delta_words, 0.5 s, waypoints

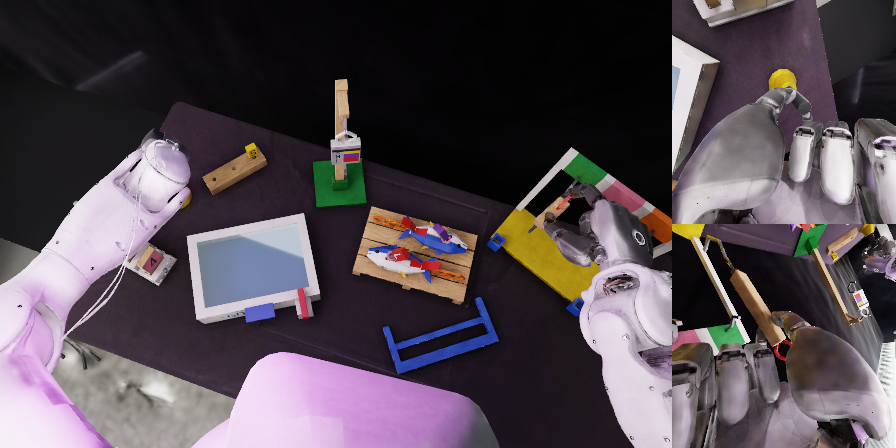R 351 751 291, -36 75 56, -71 17 -69, 17, tips -47 -81 193, -46 -107 194, -27 -77 97, -7 -80 91, 11 -88 81. L -351 936 433, -50 86 -2, -5 0 100, 16, tips -46 82 191, -46 108 192, -27 77 97, -6 80 92, 12 87 83. Camera 1032, 0 94 34, 100 0 0

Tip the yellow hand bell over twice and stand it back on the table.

R right 0 tipaway 0 close 17t500501500i500501500 L up 23 tipaway 0 close 16t500500500
